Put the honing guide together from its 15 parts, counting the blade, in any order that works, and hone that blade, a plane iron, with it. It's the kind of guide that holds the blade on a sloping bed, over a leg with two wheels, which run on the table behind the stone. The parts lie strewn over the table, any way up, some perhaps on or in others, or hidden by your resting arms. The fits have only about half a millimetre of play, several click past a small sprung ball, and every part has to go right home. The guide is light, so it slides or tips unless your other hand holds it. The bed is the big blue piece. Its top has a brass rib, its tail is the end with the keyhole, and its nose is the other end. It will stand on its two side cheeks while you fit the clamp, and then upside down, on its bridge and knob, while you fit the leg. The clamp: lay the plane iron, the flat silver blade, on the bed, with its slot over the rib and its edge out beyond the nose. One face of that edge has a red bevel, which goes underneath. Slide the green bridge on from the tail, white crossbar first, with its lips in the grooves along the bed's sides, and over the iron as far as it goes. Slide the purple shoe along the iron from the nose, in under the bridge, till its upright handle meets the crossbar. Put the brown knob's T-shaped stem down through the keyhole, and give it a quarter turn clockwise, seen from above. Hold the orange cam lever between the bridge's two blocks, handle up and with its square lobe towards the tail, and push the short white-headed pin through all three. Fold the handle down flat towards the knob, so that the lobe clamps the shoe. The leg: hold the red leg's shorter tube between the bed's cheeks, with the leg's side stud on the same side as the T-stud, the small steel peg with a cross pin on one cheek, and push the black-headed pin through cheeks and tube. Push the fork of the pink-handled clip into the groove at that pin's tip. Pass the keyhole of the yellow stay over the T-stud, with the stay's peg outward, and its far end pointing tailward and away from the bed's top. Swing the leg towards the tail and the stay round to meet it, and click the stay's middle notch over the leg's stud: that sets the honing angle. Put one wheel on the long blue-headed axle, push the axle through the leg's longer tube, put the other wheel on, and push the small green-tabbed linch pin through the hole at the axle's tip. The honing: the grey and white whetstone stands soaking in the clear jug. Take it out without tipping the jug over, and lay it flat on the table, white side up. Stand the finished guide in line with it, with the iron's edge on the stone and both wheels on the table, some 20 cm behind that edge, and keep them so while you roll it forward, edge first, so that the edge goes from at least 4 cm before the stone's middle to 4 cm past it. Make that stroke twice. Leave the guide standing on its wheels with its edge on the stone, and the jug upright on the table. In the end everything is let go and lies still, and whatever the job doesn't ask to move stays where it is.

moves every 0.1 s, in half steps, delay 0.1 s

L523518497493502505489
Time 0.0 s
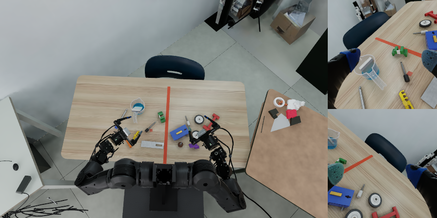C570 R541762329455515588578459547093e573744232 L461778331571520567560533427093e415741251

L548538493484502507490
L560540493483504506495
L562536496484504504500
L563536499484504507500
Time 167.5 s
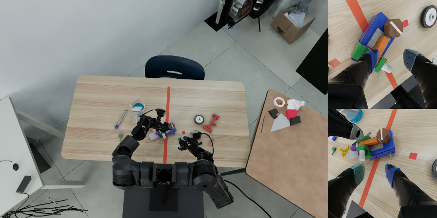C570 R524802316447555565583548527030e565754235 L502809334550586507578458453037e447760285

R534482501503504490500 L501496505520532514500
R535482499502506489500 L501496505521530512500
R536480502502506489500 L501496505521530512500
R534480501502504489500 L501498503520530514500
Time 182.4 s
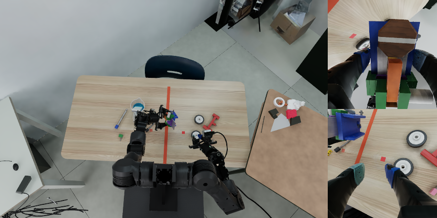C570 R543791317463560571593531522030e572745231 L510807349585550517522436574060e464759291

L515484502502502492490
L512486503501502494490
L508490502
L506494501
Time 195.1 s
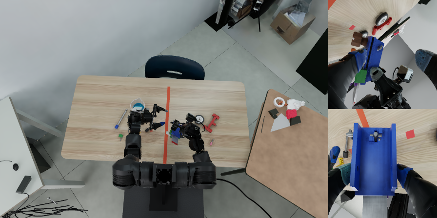C570 R519802328472593525586536464060e550766265 L502800348587546517520434573073e460762287

R498506483521476475490
R494506483522476478490
R497508485523474476490
R500512484525474477490e495498453
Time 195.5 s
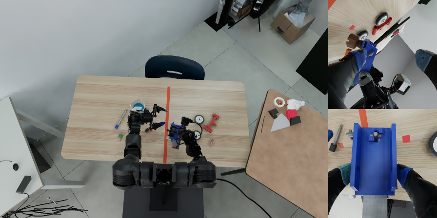C570 R517804324480592533595526484060e549767258 L502800348587546517520434573073e460762287

R498512483528474479490e493496448
R491512479527476485490
R488512477527474485490
R490514481530474485490
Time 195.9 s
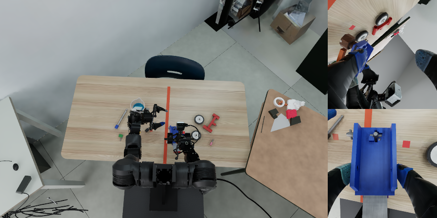C570 R515806320483587546599516506060e550766249 L502800348587546517520434573073e460762287

R490514481531472486490
R485516478529472489490
R484520475528474491490
R490514485520482493490
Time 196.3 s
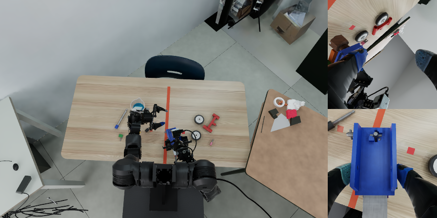C570 R512809316478578559596507526060e553763242 L502800348587546517520434573073e460762287

R498516492512490495490
R498514503514492496490
R499516502512494495490
R498516499509494496490
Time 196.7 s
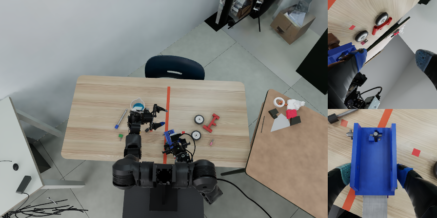C570 R510813313476575562594504533060e555762240 L502800348587546517520434573073e460762287

R497512501511494497490
R498508503511494497490
R498508503511494497490
R496508502511494497490
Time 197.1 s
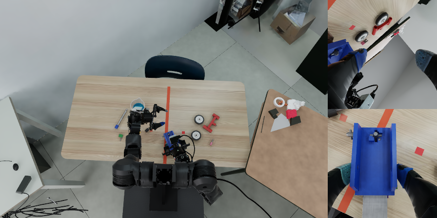C570 R510816312475573563593502535060e555762240 L502800348587546517520434573073e460762287

R498504503508496498490
R497498505505496499490
R498492508507498500490
R499492509507498500490
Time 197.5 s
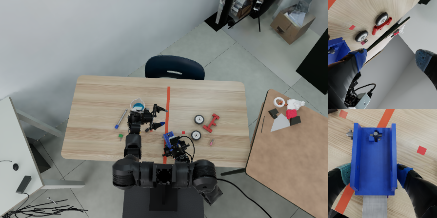C570 R510818312474573563593501537060e555762240 L502800348587546517520434573073e460762287

R499492509507498500490
R499492509507498500490
R500494507505498499490
R500496504
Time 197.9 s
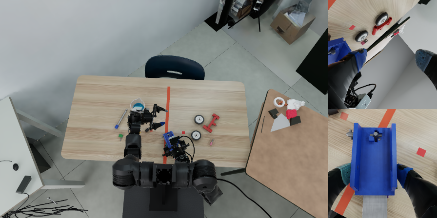C570 R509817312474572564593501537060e555762240 L502800348587546517520434573073e460762287

R501498503
hold
hold
hold
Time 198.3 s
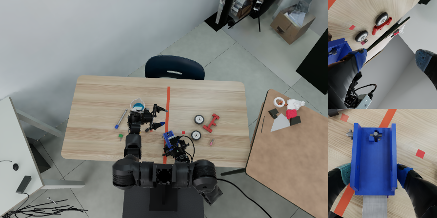C570 R509817313473571565593500538060e555762240 L502800348587546517520434573073e460762287

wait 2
R500504500
R502508501503500499490
R502512501
R501514498
R498514499
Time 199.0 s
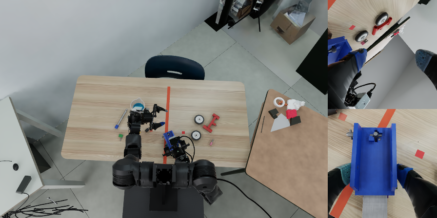C570 R510818313474570566592499538060e554762240 L502800348587546517520434573073e460762287

R497512501
R497512501
R498514499
R500512496
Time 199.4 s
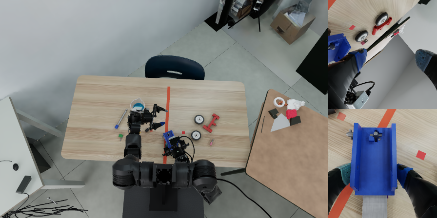C570 R509819314473569567592498538060e554762241 L502800348587546517520434573073e460762287

R500500500500500500490
R500500500
hold
hold
R501504498498500499516
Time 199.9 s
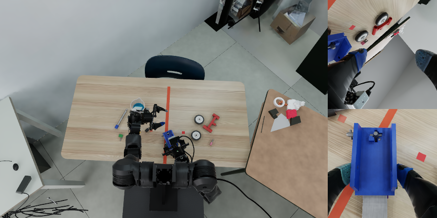C570 R509819314473568568592498538060e554762241 L502800348587546517520434573073e460762287

R501504498498500499516
R502504497498500499513
R501506494
R501504494
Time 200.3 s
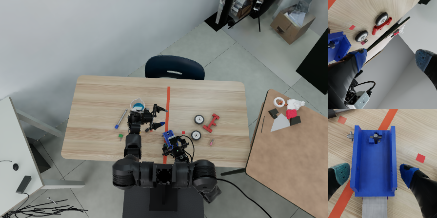C570 R509819315473568568592498539074e554762241 L502800348587546517520434573073e460762287

R500502496
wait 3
R507486483
R515470470
R523464460
R524462458
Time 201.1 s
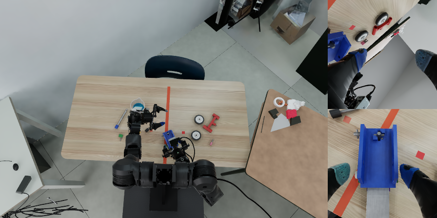C570 R510815311472568568592499539074e556760238 L502800348587546517520434573073e460762287

R517478475
R508494491
R504500500
R505500503
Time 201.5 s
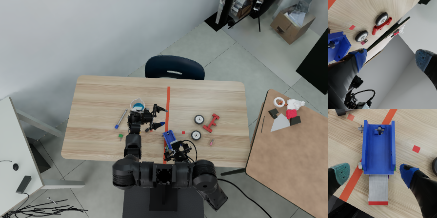C570 R511811307472568567592499539074e559757234 L502800348587546517520434573073e460762287

R505500503
R505500503
R503500502
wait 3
R503480523515492495462
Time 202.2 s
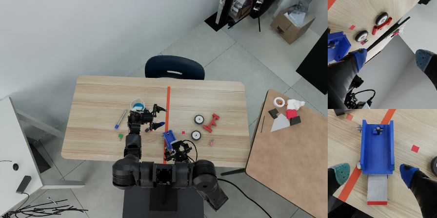C570 R512812307472568568592499539074e560757235 L502800348587546517520434573073e460762287

R507460543527484490462
R504450553532478488476
R502450552530476487495
R500454548530476485500
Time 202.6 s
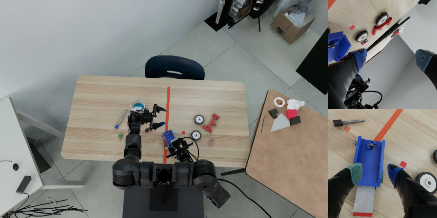C570 R514805314470559575587485547037e563757238 L502800348587546517520434573073e460762287

R497456545530474485500
R494460538528472484500
R496464535526472483500
R495468532524472482500
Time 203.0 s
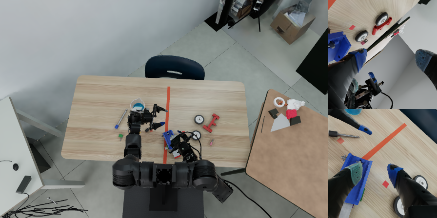C570 R514797323463548579575465556037e567756244 L502800348587546517520434573073e460762287

R495472529523472481500
R495478525519472479500
R497484521517472478500
R498490520517470478500
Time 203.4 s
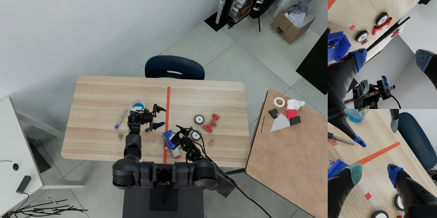C570 R513791328453541578558447562037e571755250 L502800348587546517520434573073e460762287

R499494518517470475500
R504500516513472473500
R504504514512472475500
R506510513509472473500
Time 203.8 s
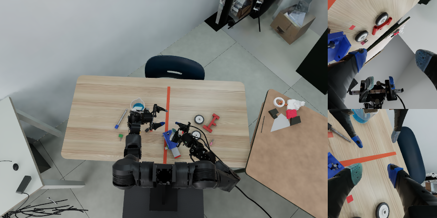C570 R513790332445542572534432565037e575753255 L502800348587546517520434573073e460762287

R509516512507472472500
R514518512508472470500
R517522510505474468500
R523526509502476469500
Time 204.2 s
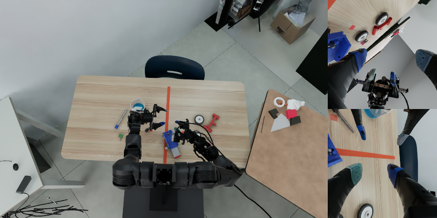C570 R515793334441550564507424565037e577751261 L502800348587546517520434573073e460762287

R527528509502476469500
R533534507498476467500
R536536509497478466500
R542536511497480466500
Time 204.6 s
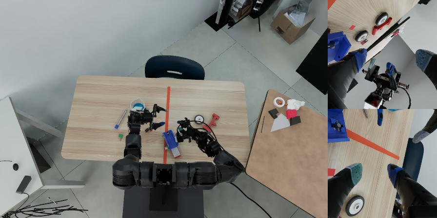C570 R520799335443562554479426563037e579749266 L502800348587546517520434573073e460762287

R545538510494480466500
R552538509492482465500
R557538510493484464500
R561536510491486463500
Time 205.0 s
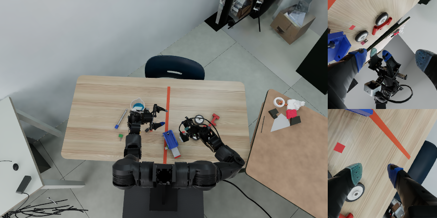C570 R530807337453577544453436561037e579746272 L502800348587546517520434573073e460762287

R565536507489488463500
R567532511490490464500
R570530510490490464500
R543518506492494477500
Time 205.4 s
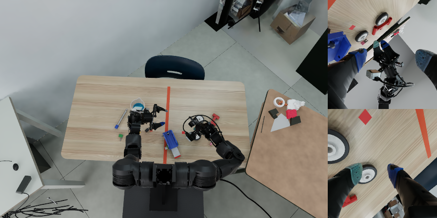C570 R544814338472589535433455559037e579744277 L502800348587546517520434573073e460762287

R542514508491496479500
R554520506488494472500
R547516506492498477500
R544510507494500478500
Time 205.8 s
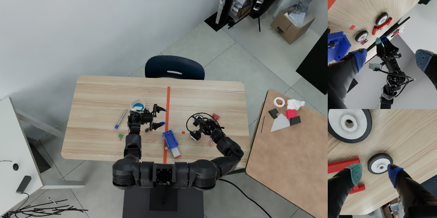C570 R554818339487595529425471559037e578743281 L502800348587546517520434573073e460762287

R548512505491498476500
R550510506491498476500
R528506504496500486500
R519504504497500489500
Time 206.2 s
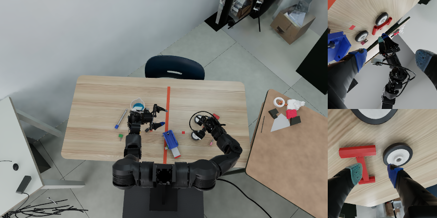C570 R563819340501597525421485559037e577742284 L502800348587546517520434573073e460762287

R522506501495500488500
R526504503495500488500
R520504502496500491500
R515502502496500491500
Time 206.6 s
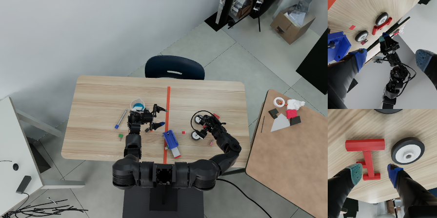C570 R568820341508597523420492560037e577742285 L502800348587546517520434573073e460762287

R513502501495500493500
R513502501497500494500
R515502502498500492500
R512504500497500494500
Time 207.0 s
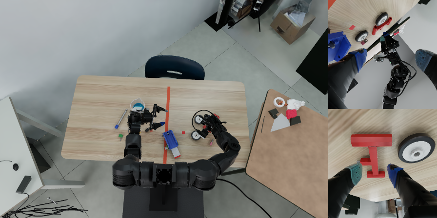C570 R571821341513597521420497560037e576742286 L502800348587546517520434573073e460762287

R504502500
hold
hold
hold
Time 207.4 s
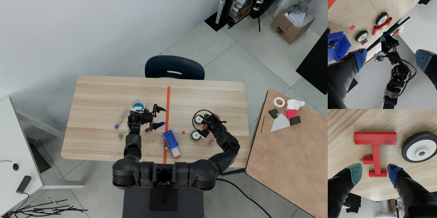C570 R572821341515597521420499560037e576742287 L502800348587546517520434573073e460762287

hold
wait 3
R502506501
R501512503
R501516503
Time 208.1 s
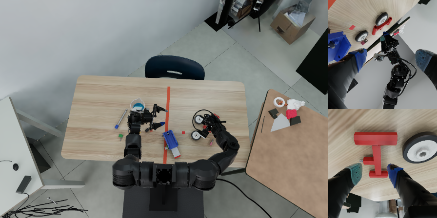C570 R573821342515597520420500560037e575742288 L502800348587546517520434573073e460762287

R499516502
R499516502
R500518500
R500520500
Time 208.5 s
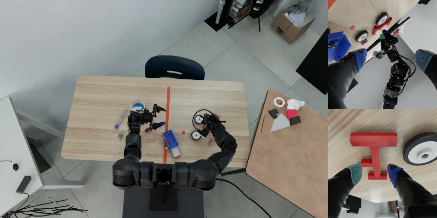C570 R573824343515597520420500560037e573743289 L502800348587546517520434573073e460762287

R500518500
R500518500
R500518500
R501518498
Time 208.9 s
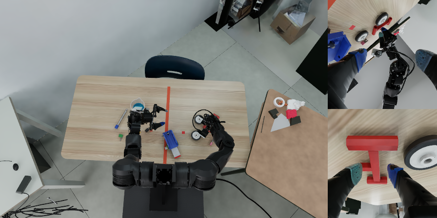C570 R573827343515597520420500560037e570745290 L502800348587546517520434573073e460762287

R500518500
R500518500
R498518499
R498520499
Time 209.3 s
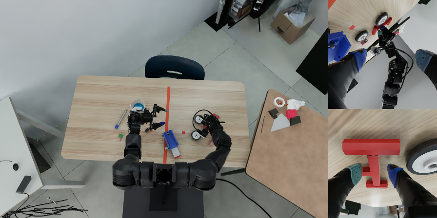C570 R574830344515597520420500560037e568746291 L502800348587546517520434573073e460762287

R498514499
R499508497
R499504497
R499504497
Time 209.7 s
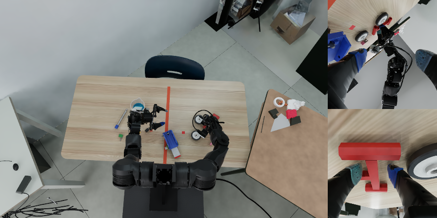C570 R574831344515597520420500560037e566747292 L502800348587546517520434573073e460762287

R499504497
R499502497
hold
R501502498500498500463
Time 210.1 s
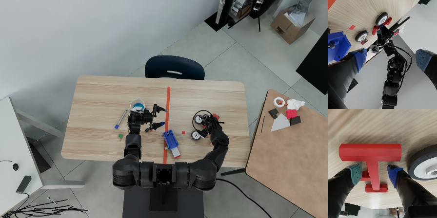C570 R573832344515597520420500560037e565747292 L502800348587546517520434573073e460762287

R498502499500498500463
R500500500500500500478
R500500500500500500487
R500500500500500500487
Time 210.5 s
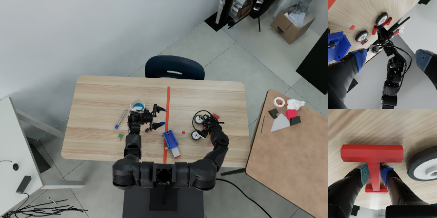C570 R573832344515597520420500559014e565747292 L502800348587546517520434573073e460762286

R500500500500500500487
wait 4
L492496486505504515468
L483490474512510528468
L479492469516514532481
L478500466513514533500
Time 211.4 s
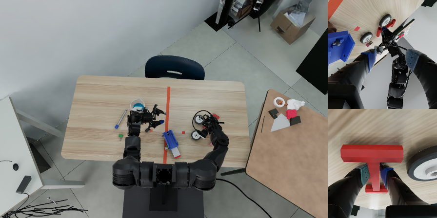C570 R573832344515597520420500559014e565747292 L500798346582554517530433568042e459763283

L478502471513516533500
L479502472514518531500
L477502475516518532500
L479502476516518532500
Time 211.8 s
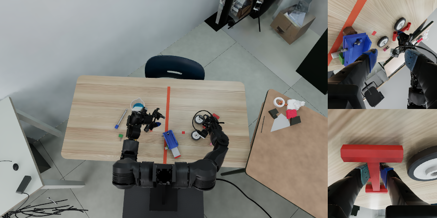C570 R573832344515597520420500559014e565747292 L496797341570570515552436556041e454765279

L479502476515520530500
L478504478514520529500e462494494
L475506479515520530500e461492496
L473506482517522531500
